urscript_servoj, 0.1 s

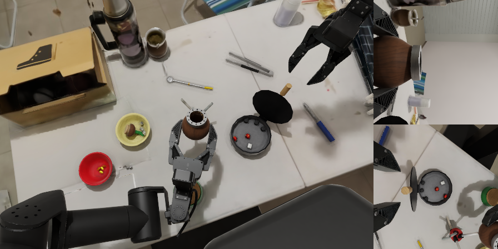R joints 35 -116 -18 -97 -32 -22 70, 387 -324 275, -18 29 -94, 86 51 -1, 51. L joints 123 146 55 -109 37 -33 71, 371 -35 187, 87 -49 -5, -49 -87 4, 80. Camera 166 63 862, 30 -10 -95, -32 -95 0
servoj([0.6081, -2.0283, -0.3077, -1.6892, -0.5663, -0.3766, 1.2229]) # right
rq_move(135) # right
servoj([2.1412, 2.5494, 0.9532, -1.8968, 0.6524, -0.5820, 1.2317]) # left
rq_move(67) # left

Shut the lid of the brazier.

rq_move(137) # right
servoj([2.1511, 2.5399, 0.9488, -1.8506, 0.6139, -0.6122, 1.2172]) # left
rq_move(164) # left
